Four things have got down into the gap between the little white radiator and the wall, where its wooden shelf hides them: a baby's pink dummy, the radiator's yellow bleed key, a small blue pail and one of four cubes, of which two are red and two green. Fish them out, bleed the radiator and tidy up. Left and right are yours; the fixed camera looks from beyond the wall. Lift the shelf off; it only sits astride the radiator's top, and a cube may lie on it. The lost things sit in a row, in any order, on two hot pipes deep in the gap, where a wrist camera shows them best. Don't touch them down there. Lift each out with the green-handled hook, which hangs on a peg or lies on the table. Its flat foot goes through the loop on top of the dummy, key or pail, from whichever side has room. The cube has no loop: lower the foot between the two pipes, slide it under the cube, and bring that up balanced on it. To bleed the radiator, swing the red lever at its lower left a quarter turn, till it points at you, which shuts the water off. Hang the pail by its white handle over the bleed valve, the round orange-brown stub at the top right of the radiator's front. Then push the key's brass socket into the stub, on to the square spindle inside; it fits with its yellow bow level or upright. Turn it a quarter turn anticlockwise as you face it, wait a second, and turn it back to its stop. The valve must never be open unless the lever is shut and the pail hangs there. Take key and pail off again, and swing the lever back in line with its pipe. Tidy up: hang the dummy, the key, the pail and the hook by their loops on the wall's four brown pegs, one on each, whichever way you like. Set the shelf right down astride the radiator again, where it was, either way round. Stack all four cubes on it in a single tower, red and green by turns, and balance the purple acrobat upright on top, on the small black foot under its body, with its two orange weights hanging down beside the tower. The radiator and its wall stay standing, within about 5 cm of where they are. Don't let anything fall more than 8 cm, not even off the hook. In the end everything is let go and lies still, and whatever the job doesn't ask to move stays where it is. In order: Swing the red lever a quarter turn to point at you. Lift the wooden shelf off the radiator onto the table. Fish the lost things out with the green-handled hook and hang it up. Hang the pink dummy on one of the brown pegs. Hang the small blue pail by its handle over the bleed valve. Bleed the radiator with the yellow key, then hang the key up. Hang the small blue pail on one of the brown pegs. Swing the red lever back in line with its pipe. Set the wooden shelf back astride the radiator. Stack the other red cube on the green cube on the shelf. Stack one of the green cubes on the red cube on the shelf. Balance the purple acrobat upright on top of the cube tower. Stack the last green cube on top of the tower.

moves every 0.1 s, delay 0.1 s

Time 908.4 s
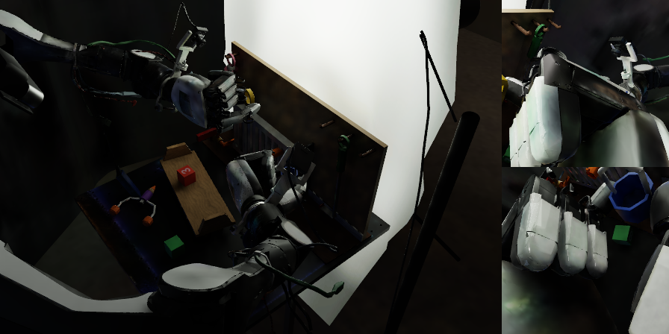C542 R519652411554561558572502431030 L499633446587539529537484409030

R530480481501496498490 L527504472
R537480481501497498490 L528504467
R537480483501495499490 L527504467
R533483487501495499490 L523503472
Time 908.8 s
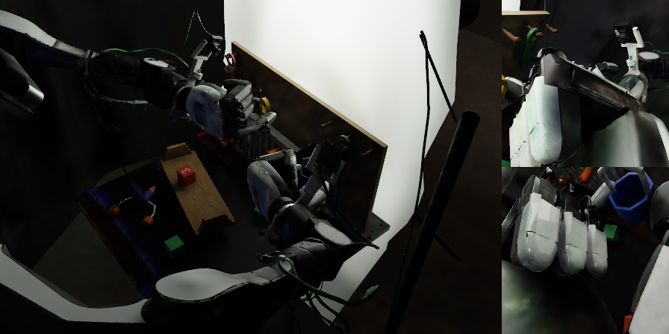C542 R528646405550561561577502436030 L507634438587539529538484409030

R533484492501496499490 L516502479
R534487496500496499490 L511501485
R523491499 L506501492
R517496507 L503501497
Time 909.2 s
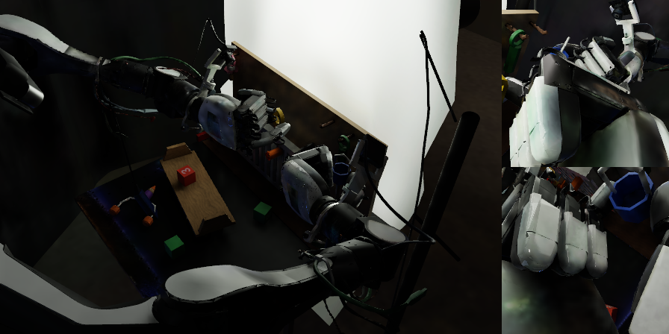C542 R541640401547561564580501440030 L512635431587539528537484409030

R514501514
R510501512
R509502511
R509503510
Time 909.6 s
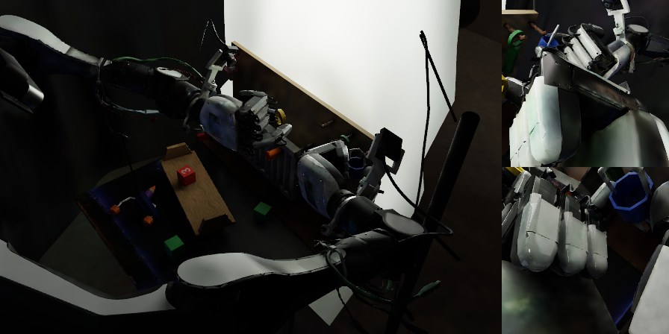C542 R546639404546561565581501441030 L513635431587539528537484409030

R509503508
R507504507
R505505506
R506506506
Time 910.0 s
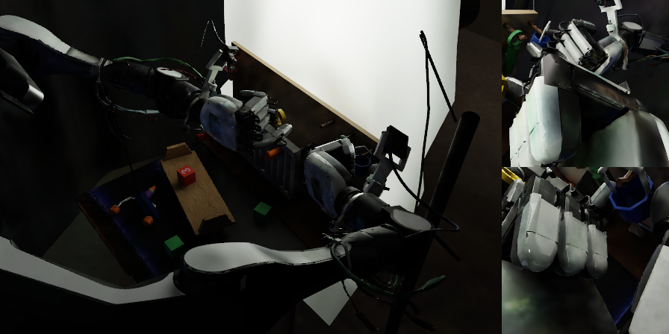C542 R549640406547560565581501441030 L513635431587539528537484409030

R504504504
R501506503
R500507501
R501509501
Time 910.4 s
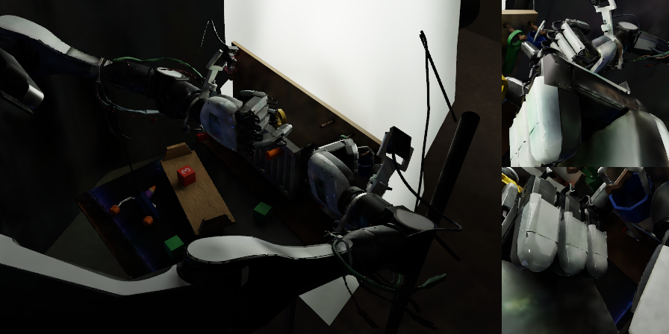C542 R551642407547560565581501441030 L513635431587539528537484409030

R501507501
R501504500
hold
hold
